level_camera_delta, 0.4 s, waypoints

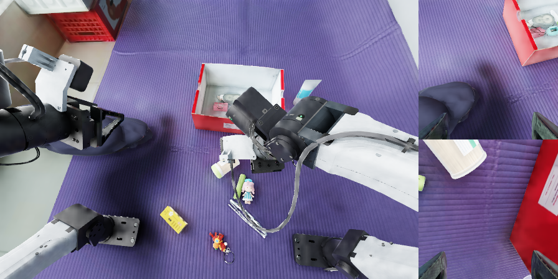R 114 448 166, 5 96 29, -7 -29 96, 67. L -223 299 193, 28 72 64, 92 -2 -39, 65. Camera 560, -4 92 40, 100 4 0

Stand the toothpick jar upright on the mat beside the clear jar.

R436503467482455454501 L498502501500499501501
